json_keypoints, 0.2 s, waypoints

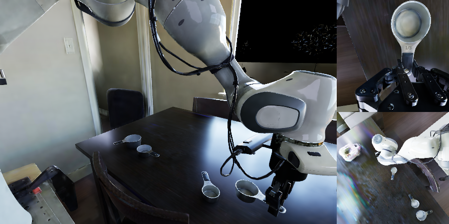R 494 -425 94, -2 1 -100, 98 -21 -2, 23. Camera 69 -423 478, 71 62 -33, 65 -76 -1
{"arm": {"points": [495.9, -426.7, 214.3, 472.3, -420.3, 94.9, 514.7, -429.5, 93.9]}}

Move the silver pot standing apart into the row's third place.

{"arm": {"points": [502.8, -343.4, 218.0, 492.4, -342.6, 98.0, 512.4, -344.5, 98.0]}}
